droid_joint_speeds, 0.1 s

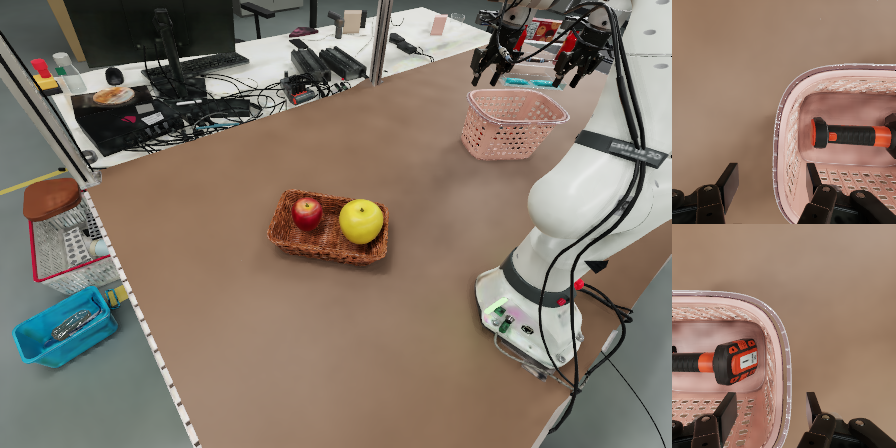R joints -13 -17 60 -137 17 127 64, 319 -170 235, 1 1 -100, -50 -87 -1, 60. L joints -24 20 -24 -101 12 120 -24, 466 81 239, 4 1 -100, -47 -88 -3, 60. Camera 2 1096 671, 48 -46 -75, -63 -77 8

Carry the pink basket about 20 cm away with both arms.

[-0.02, 0.02, 0.02, 0.00, -0.01, 0.02, 0.01, 0.32, 0.00, 0.00, 0.01, 0.00, 0.02, 0.01, 0.02, 0.32]
